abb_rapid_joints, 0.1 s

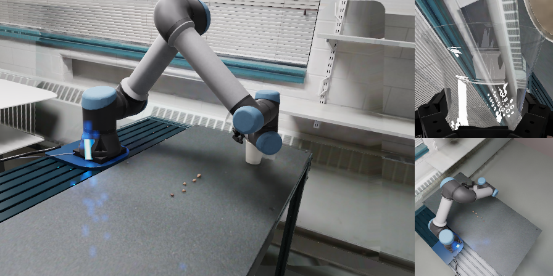R joints -182 -52 91 -44 -42 297, 424 306 167, -64 77 -7, -26 -29 -92, 70. Camera 820 -839 532, -39 85 -35, 89 45 9
MoveAbsJ [-181.8,-52.4,90.7,-44.2,-41.7,297.0], vmax, fine, tool0;
g_MoveTo 70.0;

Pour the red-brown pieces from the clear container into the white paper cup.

MoveAbsJ [-181.2,-51.8,88.9,-43.2,-41.5,303.2], vmax, fine, tool0;
g_MoveTo 30.0;
